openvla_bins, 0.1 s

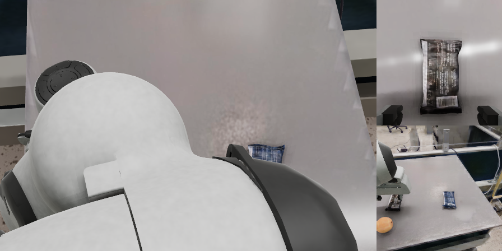R -137 65 895, 1 40 92, 100 6 -3, 76. Camera 908, 0 -41 -91

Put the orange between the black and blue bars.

128 134 124 128 128 128 254
